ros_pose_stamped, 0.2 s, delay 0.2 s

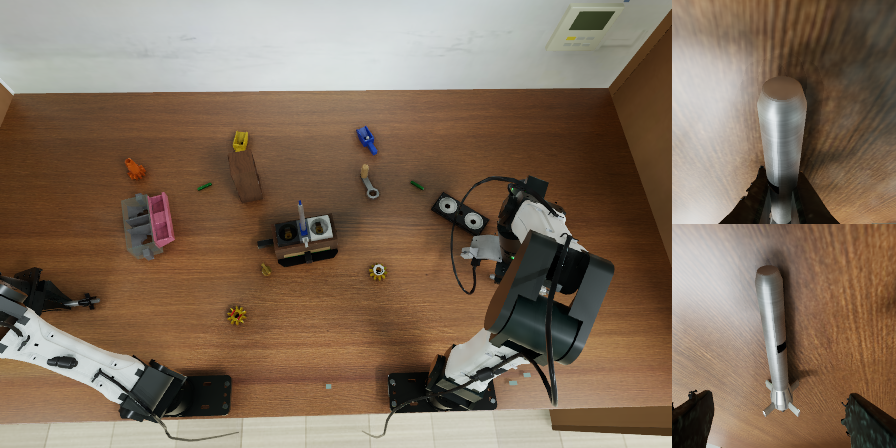R 223 -436 52, -16 -39 -91, 92 -38 0, 67. L 183 513 15, 3 -42 -91, 100 9 0, 12. Camera -46 -36 878, 43 -2 -90, -2 -100 2
right_pose: {position: {x: 0.2234, y: -0.4362, z: 0.0524}, orientation: {x: 0.812, y: 0.543, z: -0.179, w: 0.119}}
right_gripper: {position: 0.0666}
left_pose: {position: {x: 0.1833, y: 0.5132, z: 0.0151}, orientation: {x: 0.658, y: 0.721, z: -0.147, w: 0.158}}
left_gripper: {position: 0.0116}

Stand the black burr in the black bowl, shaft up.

right_gripper: {position: 0.0657}
left_pose: {position: {x: 0.1939, y: 0.4803, z: 0.0801}, orientation: {x: 0.730, y: 0.664, z: -0.091, w: 0.132}}
left_gripper: {position: 0.0000}
